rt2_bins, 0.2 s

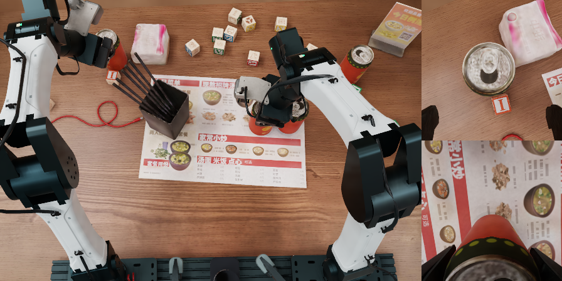R 368 -101 93, 5 29 -96, 98 -18 -1, 64. L 523 300 147, 49 -21 -84, -38 -92 1, 92. Camera 28 32 888, 32 -1 -95, -2 -100 0

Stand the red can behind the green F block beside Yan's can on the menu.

0 128 128 127 127 127 127 18 134 127 120 128 128 128 0
